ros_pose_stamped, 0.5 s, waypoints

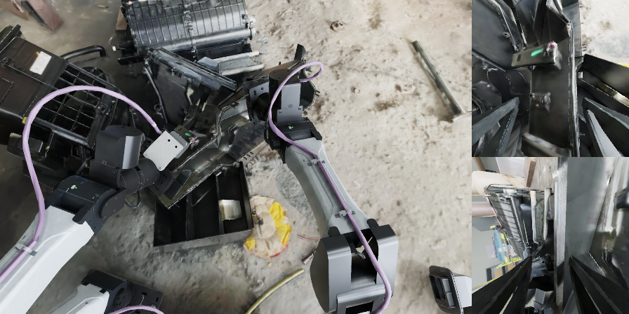R 560 85 193, 65 60 -46, -35 -31 -89, 52. L 323 207 177, 63 -20 -75, -43 -90 -12, 90. Camera 144 2 743, 38 10 -92, 28 -96 1
right_pose: {position: {x: 0.5598, y: 0.0849, z: 0.1935}, orientation: {x: -0.782, y: 0.347, z: -0.207, w: 0.474}}
right_gripper: {position: 0.0519}
left_pose: {position: {x: 0.3227, y: 0.2067, z: 0.1766}, orientation: {x: 0.908, y: -0.226, z: 0.351, w: 0.021}}
left_gripper: {position: 0.0896}

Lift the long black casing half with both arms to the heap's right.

right_pose: {position: {x: 0.5584, y: 0.0865, z: 0.1893}, orientation: {x: -0.786, y: 0.344, z: -0.208, w: 0.470}}
right_gripper: {position: 0.0523}
left_pose: {position: {x: 0.3237, y: 0.2079, z: 0.1762}, orientation: {x: 0.908, y: -0.220, z: 0.355, w: 0.026}}
